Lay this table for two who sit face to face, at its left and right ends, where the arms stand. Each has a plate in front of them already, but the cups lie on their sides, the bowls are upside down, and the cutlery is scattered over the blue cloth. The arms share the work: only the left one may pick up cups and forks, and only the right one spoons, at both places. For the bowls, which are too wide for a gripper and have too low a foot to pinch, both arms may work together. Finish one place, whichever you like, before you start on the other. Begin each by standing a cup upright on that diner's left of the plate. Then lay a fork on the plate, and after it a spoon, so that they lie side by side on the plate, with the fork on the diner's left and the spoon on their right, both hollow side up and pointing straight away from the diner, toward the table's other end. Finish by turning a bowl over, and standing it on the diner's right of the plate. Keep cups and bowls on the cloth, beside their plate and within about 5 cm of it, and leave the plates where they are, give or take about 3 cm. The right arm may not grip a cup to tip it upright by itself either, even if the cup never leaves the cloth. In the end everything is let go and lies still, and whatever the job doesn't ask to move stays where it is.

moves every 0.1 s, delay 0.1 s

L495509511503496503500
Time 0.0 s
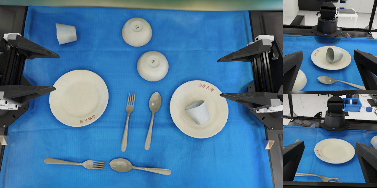C576 R541591281400499499499496600067 L455593285600498499499493400066

L490518522507491506500
L487525530510488509500
L486526531511487511500
L491517520508492508500
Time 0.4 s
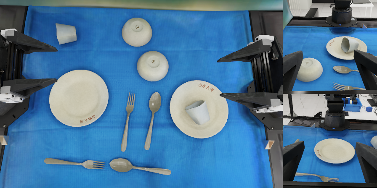C576 R541591281400499499499496600067 L452600294599507511511504401066

L492516519507492509500
L490519522509492511500
L488523528510490515500
L487525529509490516500
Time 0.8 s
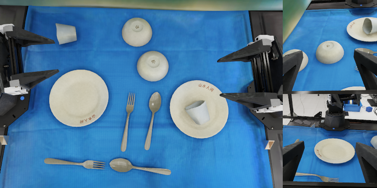C576 R541591281400499499499496600067 L448607302596518523520516403066

L487524528508492517500
L487523527507493518500
L488524528504494519500
L489520528502495519500
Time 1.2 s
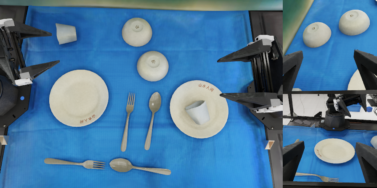C576 R541591281400499499499496600067 L443618312586537536524532409066

L489519530498495518500
L489519530494495517500
L489519530491495515500
L490519529490497515500
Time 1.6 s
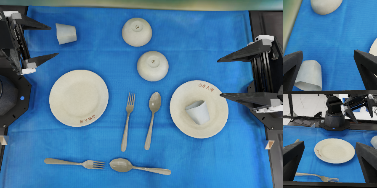C576 R541591281400499499499496600067 L438627322571558539520536409066

L494511521492498509500
L495511521491499507500
L493515525490500507500
L492514525490499506500
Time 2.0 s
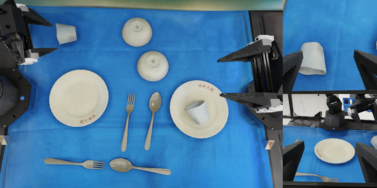C576 R541591281400499499499496600067 L434634330562572532516528405066

L492513525489499503500
L495512522490500501500
L494512522490499500500
L496509519492499500500
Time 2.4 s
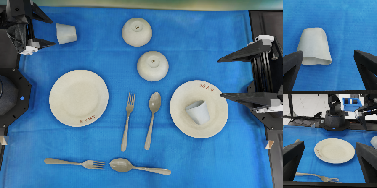C576 R541591281400499499499496600067 L431640336557578523516517403066

L497506516494500499500
L499503514496500498500
L500501512497500498500
L500500511498500498500
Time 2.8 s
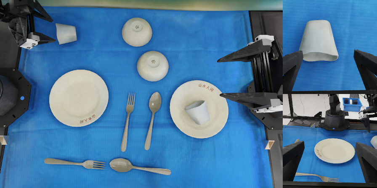C576 R541591281400499499499496600067 L429645341557581517517508402066

L500500510
L500499510499500498500
L500499509498500498500
L500498509
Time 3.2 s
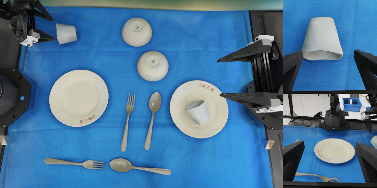C576 R541591281400499499499496600067 L428647343557581514518504402066

L502497507
L503495505
L503495503
L503494503
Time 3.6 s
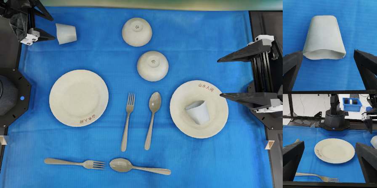C576 R541591281400499499499496600067 L427647344557581513518503402066

L503494504
L503494503
L502495503
L501497501
L501497501
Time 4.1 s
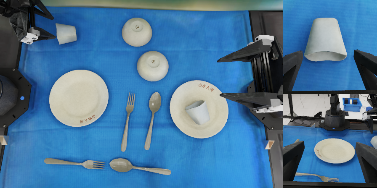C576 R541591281400499499499496600067 L428647345558581513517504402066

L500498501
hold
hold
hold
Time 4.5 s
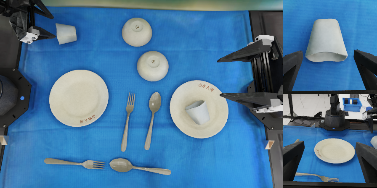C576 R541591281400499499499496600067 L428646345558580514517504402066

hold
L506506503499499499500
L512513505497499499500
L517518506497500500500
L521520505497501500500
L520521503
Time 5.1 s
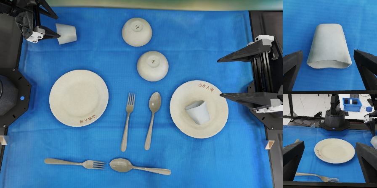C576 R541591281400499499499496600067 L432651348559580512519501402066

L519522502
L515521501
L513521500
L509518499
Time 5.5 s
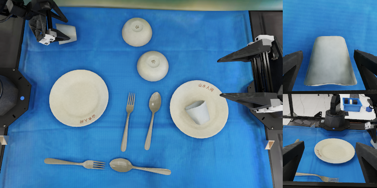C576 R541591281400499499499496600067 L437657349559580512519501402066

L507516498
L505512498
L503509497
L503506497
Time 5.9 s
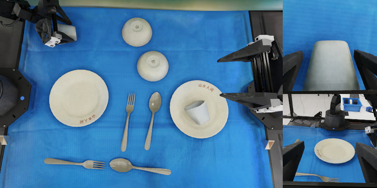C576 R541591281400499499499496600067 L439661349559580512519501402066

L502503497
L502502496499501500472
L502502496499501500472
L502502496500502500484
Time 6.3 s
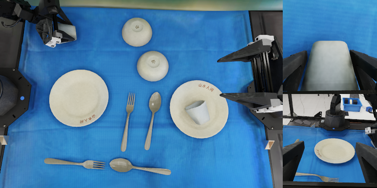C576 R541591281400499499499496600067 L439662350559580512520500402052

L502502496500501501487
L501502497499501501487
L500502497499501501487
L500501498
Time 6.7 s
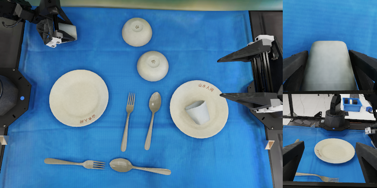C576 R541591281400499499499496600067 L439662349559580512519501402052

L500502497
L499498498
L498494498
L495485498
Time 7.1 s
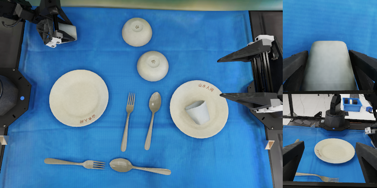C576 R541591281400499499499496600067 L439662349558581510518500402052

L493477499
L491468501
L489465502
L491475505
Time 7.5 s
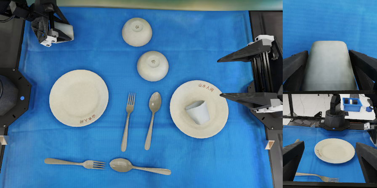C576 R541591281400499499499496600067 L437654346558581508517498401052

L495484507503499499490
L498491508503498499490
L498492509503498498490
L498493508502498498490
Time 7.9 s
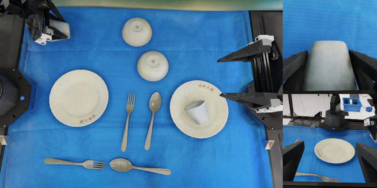C576 R541591281400499499499496600067 L436652346558581508516498401052

L498493508502498499490
L499494507502498499490
L500496503
L500498503
